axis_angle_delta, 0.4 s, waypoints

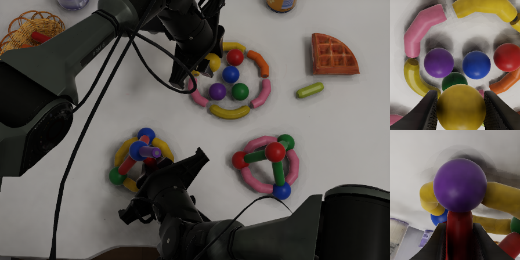R 220 83 49, 68 30 -67, -59 77 -25, 17. L 394 -10 97, -1 -32 -95, 90 -41 13, 33. Camera -2 4 805, 36 1 -93, 2 -100 -1

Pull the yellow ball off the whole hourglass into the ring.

right position: 0.1 -0.1 -0.1; rotation: 0.12 0.17 -0.98 0.5; gripper: 0.4
left position: 3.1 -0.2 -4.5; rotation: -0.36 0.21 0.91 8.7; gripper: 2.1
